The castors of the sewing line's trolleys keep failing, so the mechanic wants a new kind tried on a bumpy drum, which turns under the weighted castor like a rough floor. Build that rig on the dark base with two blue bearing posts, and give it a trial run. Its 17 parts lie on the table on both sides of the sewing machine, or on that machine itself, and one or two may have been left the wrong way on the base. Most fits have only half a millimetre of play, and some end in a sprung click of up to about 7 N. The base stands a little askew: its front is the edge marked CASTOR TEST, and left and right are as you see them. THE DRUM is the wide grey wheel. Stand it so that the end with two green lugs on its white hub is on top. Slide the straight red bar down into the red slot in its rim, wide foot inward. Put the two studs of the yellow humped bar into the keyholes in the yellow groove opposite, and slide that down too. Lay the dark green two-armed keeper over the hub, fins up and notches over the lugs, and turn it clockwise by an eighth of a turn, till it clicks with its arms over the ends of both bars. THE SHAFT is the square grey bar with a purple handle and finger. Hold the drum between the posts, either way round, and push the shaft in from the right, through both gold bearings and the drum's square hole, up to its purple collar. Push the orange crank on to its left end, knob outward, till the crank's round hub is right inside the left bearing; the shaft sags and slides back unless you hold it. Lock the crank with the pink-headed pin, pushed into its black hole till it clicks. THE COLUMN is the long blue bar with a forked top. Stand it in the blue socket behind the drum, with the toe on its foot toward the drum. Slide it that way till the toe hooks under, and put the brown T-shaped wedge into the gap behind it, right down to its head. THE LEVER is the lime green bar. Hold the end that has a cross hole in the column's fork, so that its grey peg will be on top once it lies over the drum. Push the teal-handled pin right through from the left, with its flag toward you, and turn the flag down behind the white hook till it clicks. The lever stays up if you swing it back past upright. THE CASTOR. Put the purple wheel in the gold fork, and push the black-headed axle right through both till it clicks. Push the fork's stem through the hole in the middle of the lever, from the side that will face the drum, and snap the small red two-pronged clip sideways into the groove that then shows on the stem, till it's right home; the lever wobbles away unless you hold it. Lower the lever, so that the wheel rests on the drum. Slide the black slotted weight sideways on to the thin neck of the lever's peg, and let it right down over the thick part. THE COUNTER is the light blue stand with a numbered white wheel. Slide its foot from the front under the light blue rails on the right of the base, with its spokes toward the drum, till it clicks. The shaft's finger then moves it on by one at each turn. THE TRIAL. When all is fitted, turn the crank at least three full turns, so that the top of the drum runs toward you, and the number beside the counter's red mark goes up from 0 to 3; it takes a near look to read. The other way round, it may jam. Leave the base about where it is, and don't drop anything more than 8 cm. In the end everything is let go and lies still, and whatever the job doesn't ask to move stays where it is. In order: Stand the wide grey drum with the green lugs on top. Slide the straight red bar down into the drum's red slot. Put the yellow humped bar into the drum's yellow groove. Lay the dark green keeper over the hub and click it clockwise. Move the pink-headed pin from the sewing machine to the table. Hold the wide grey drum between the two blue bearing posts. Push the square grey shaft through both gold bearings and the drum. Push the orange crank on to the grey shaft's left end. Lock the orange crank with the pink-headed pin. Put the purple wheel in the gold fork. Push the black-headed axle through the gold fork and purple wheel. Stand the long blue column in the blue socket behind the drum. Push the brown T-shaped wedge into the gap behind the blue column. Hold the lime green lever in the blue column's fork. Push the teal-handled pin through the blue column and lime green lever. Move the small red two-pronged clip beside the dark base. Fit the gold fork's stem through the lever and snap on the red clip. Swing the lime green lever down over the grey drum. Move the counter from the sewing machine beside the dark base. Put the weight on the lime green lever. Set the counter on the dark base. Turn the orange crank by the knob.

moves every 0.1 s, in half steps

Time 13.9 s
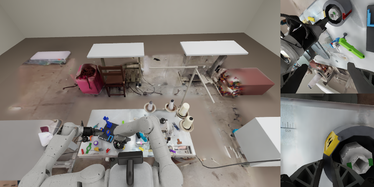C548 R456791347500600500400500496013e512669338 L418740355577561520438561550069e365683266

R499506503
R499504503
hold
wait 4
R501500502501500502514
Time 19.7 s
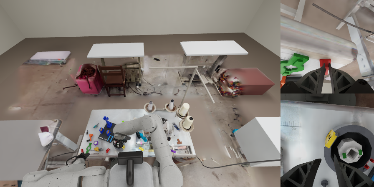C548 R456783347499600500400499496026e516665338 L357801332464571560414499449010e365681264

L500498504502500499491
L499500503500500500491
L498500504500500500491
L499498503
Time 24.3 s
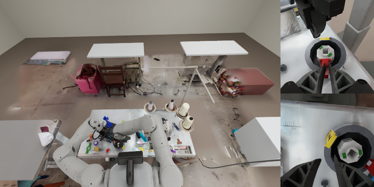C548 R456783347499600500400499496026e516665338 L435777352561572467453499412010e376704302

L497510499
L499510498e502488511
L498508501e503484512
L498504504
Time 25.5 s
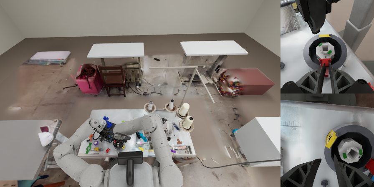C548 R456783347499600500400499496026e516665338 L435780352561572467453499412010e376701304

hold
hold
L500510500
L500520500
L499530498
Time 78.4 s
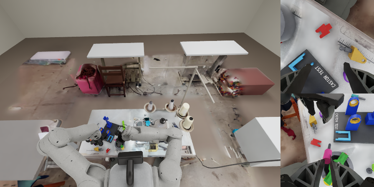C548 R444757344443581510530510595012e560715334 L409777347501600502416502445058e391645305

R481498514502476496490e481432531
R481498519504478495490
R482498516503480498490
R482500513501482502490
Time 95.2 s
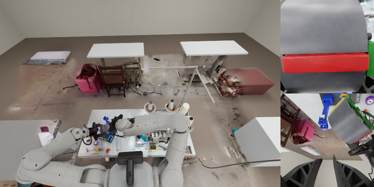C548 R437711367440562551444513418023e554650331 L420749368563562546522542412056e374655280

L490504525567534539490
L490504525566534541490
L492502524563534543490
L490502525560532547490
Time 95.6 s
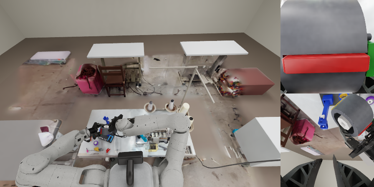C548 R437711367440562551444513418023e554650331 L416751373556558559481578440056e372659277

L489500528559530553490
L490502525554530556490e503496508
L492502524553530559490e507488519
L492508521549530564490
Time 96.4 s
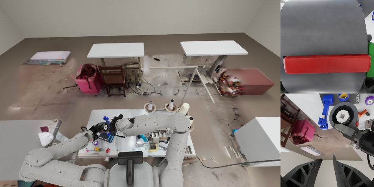C548 R437711367440562551444513418023e554650331 L409752385535546581409537518056e373658285

L493512516539524558490e527484570
L496522509527518547490
L497526507518512536490
L499528503508508521490
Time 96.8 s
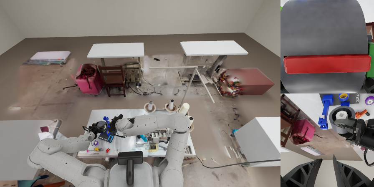C548 R437711367440562551444513418023e554650331 L408754387531540586405504532056e377657295

L502532499501504506490
L502522499
L502508499e491512494
Le492506491
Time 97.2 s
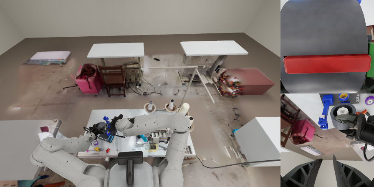C548 R437711367440562551444513418023e554650331 L408759387531541586406501534056e377660298

L499496503
L502496503
L502496503
hold
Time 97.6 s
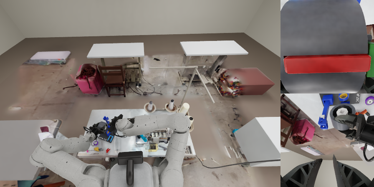C548 R437711367440562551444513418023e554650331 L408758387531541586406501534056e377660297

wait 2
L499502498
L499504498498498501490
L499512498
L502516496e490518495
L501518497e487522491
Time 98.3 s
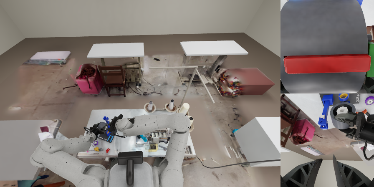C548 R437711367440562551444513418023e554650331 L408760387530541586406500533056e376661297

L497516499
L499518498
L499520498
L499514498
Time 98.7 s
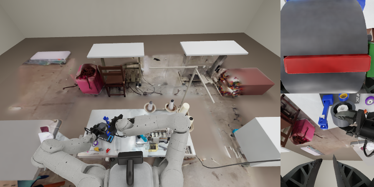C548 R437711367440562551444513418023e554650331 L408763387530541586406501533056e375665297

L499506498e493510493
Le495506492
hold
hold
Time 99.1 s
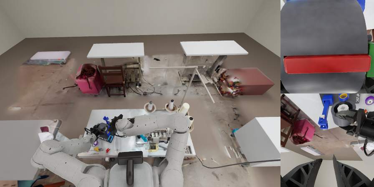C548 R437711367440562551444513418023e554650331 L408764387530541586406501533056e374666297

hold
L500508500
L500518500
L501524497
L501524497
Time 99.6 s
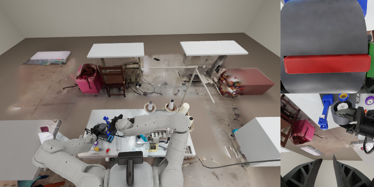C548 R437711367440562551444513418023e554650331 L408766387530541586405501533056e374668298

L502520496e491524494
L502516496e489522490
L500514496
L501514497
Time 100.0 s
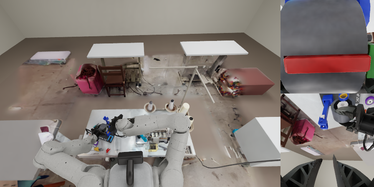C548 R437711367440562551444513418023e554650331 L409768387530541586405501533056e373671297

L501518497
L501516497
L501514497e494516494
L501510497e492516491
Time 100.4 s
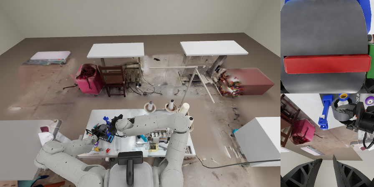C548 R437711367440562551444513418023e554650331 L409771387530541586406501533056e373673298

L501506497
L501506497
L501504497
L501502497
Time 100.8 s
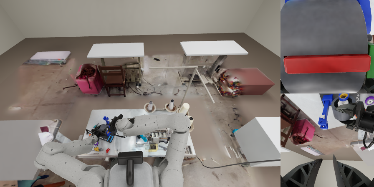C548 R437711367440562551444513418023e554650331 L408771387530541586405501532056e372674297

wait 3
L501514497
L502526499
L502534499
L502534499
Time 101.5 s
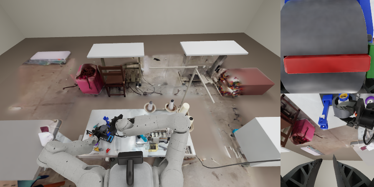C548 R437711367440562551444513418023e554650331 L408776387530541586406501533056e373677299

L501522497e497520499
L501510497e495512492
hold
hold
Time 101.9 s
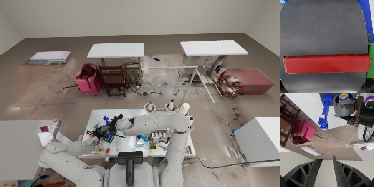C548 R437711367440562551444513418023e555650331 L408778387530541586405501533056e372679299

hold
R509494504497500507500
R517486508494498513500
R538470516486498527500
R557458523479496539500
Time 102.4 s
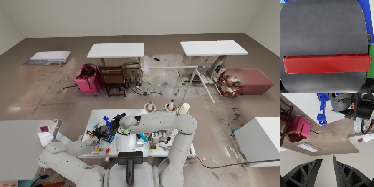C548 R443706369431556545445500417023e566656328 L408778387530541586405501533056e372679299

R588458520472502557500
R608466510467506568500e655622427
R623492489465510569500e643634396
R623506475465514569500
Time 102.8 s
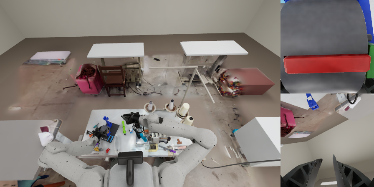C548 R465698371412527540452457424023e594676311 L408778387530541586405501533056e372679299

R622524457464512560500
R621534452465510553500
R617540450465508546500
R615546449465506538500
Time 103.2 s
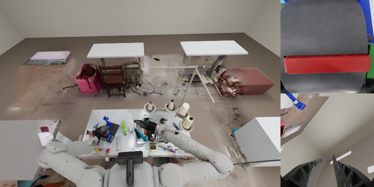C548 R489704361409503542470425440023e606689281 L408778387530541586405501533056e372679299

R613550446464502532500
R613550446466500528500
R613554450465502527500e487472404
R612560449461504529500e486458429
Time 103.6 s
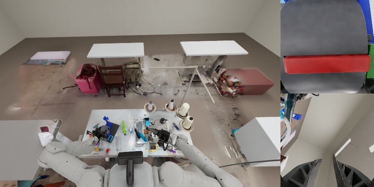C548 R509711351409494541487411457023e606689258 L408778387530541586405501533056e372679299

R608570446455504530505
R605574446452504532505
R599580447446506534500
R596586447441508537500
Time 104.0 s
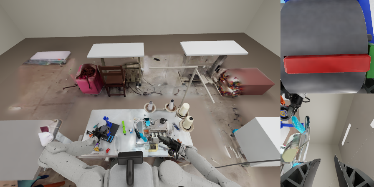C548 R532725338413485547513401494027e604682251 L408778387530541586405501533056e372679299

R589594449435510539500e505476523
R583602452428512536500e509480537
R578612458422512526500
R578616466418514516500
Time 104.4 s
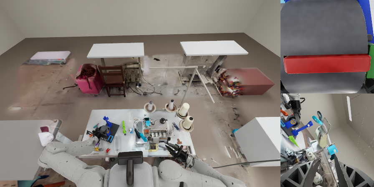C548 R549745330421495561537417541027e605678255 L408778387530541586405501533056e372679299

R557594478435510505500
R541570486453506496500e501474528
R535558495459506495500e501474532
R532560491456504494500
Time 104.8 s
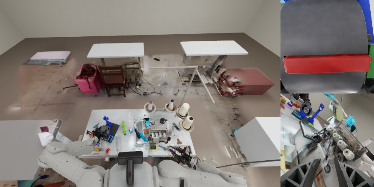C548 R558760328425518564540436566027e605674260 L408778387530541586405501533056e372679299

R545582496440504488500
R557602500425506481500
R561610500418506478500
R561614500415506478500e502496556
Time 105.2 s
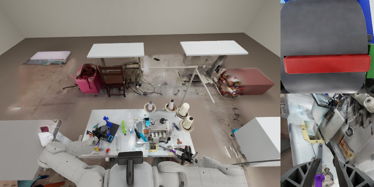C548 R569779329432554550538468587027e605670267 L408778387530541586405501533056e372679299

R552598500425506481500e505514546
R542578502438504484500
R527548505464502492500
R518528505481502496500
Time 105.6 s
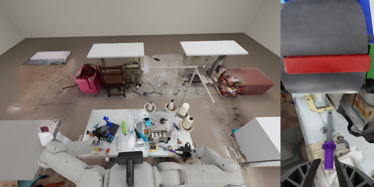C548 R576792329439575527539499592027e606674273 L408778387530541586405501533056e372679299

R510516501491502496500
R504506502
hold
hold
R492512503
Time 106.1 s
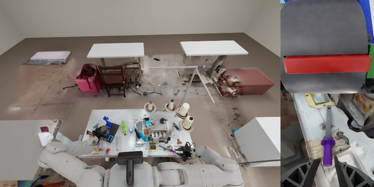C548 R577794329440576525540500592027e606675273 L408778387530541586405501533056e372679299

R484524508
R476532510
R474536511
R476532510
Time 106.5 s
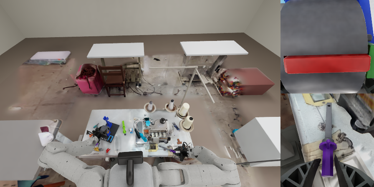C548 R573799331440576525540501592027e607680275 L408778387530541586405501533056e372679299

R479526508
R492514505500500500479
R498506501500500500479
R502502499500500500488
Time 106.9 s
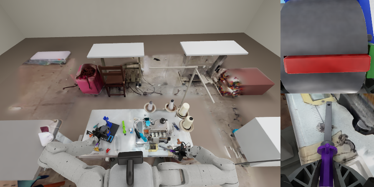C548 R570802332440576525540501592016e607683275 L408778387530541586405501533056e372679299

R502502499500500500491
R502502499500500500491
R499502498500500500491
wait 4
R499488498
R499474498
R478462499502496499490
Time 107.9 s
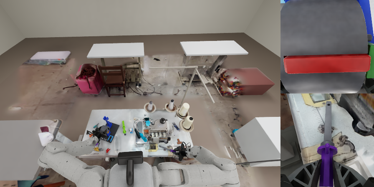C548 R570800331441576525539501592016e607681275 L408778387530541586405501533056e372679299

R455456500506492499490
R409466498512484497490
R379482495514480496490
R355484494516476499490
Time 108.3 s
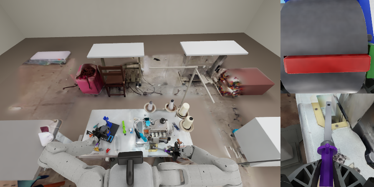C548 R556795331441577524531493595016e606677274 L408778387530541586405501533056e372679299

R352484494518476498490
R350482495518476498490
R349482493519476500490
R352478494519476500490
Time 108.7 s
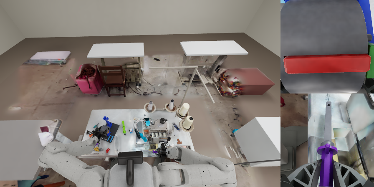C548 R524794329440576524512479597016e607688277 L408778387530541586405501533056e372679299

R352474494519476500490
R354468497520476502490
R354464497519476504490
R355464499522476505490e461630513
